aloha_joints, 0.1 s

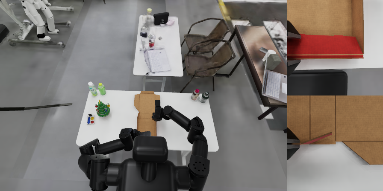R joints -63 -20 84 -62 -130 41 -59, 512 -82 49, 17 0 -99, 1 -100 0, 3. L joints -26 35 -67 -122 -19 70 -56, 315 49 50, 5 -31 -95, -100 -1 -5, 36. Camera -103 28 1376, 55 1 -84, 3 -100 1
[-0.461, 0.617, -1.178, -2.136, -0.340, 1.222, -0.985, 0.34, -1.104, -0.347, 1.462, -1.079, -2.262, 0.712, -1.030, 0.02]

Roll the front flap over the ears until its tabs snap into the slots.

[-0.465, 0.605, -1.171, -2.093, -0.315, 1.202, -1.005, 0.29, -1.104, -0.347, 1.462, -1.079, -2.262, 0.712, -1.030, 0.00]
